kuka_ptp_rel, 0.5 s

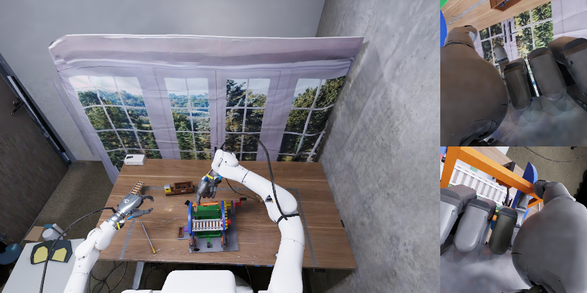R joints 31 -21 -80 -80 25 -47 71, 462 71 304, -86 16 -49, -49 1 87, 10, tips -67 -152 222, -66 -169 224, -35 -148 128, -15 -150 123, 1 -156 117. L joints 81 55 -21 -100 21 -33 -1, 500 323 235, 38 -46 -81, 91 4 40, 29, tips -58 151 220, -57 190 221, -27 155 120, -5 155 118, 13 161 109. Camera -129 -55 1312, 70 1 -71, 1 -100 -1

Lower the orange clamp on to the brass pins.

R: PTP_REL {A1 1.71, A2 0.04, A3 -5.54, A4 0.50, A5 6.49, A6 2.33, A7 -5.47}
R: GRIP(0.0)
L: GRIP(28.3)
